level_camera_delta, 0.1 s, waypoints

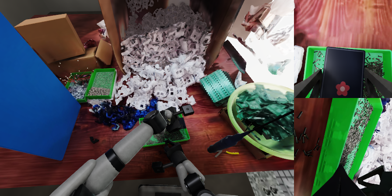R 85 585 143, -29 57 77, -36 -81 47, 0. L 142 569 235, 56 82 12, 21 0 -98, 62. Camera 629, -2 82 56, 100 2 0

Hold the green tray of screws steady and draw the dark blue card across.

R500503499500500500500 L485523497501499500497
